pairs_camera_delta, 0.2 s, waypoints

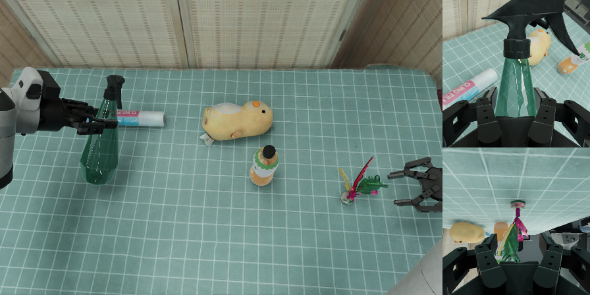R 450 107 802, -90 19 39, 3 92 -38, 58. L -278 -70 759, 70 1 71, 61 51 -61, 49. Camera 880, -1 -38 -92

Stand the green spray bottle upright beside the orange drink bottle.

R: position x=+0 y=+0 z=+0 rotation rx=+0.0 ry=+0.1 rz=+0.0 grip=+1 | L: position x=+29 y=+5 z=-13 rotation rx=+4.9 ry=+4.0 rz=+0.9 grip=-40
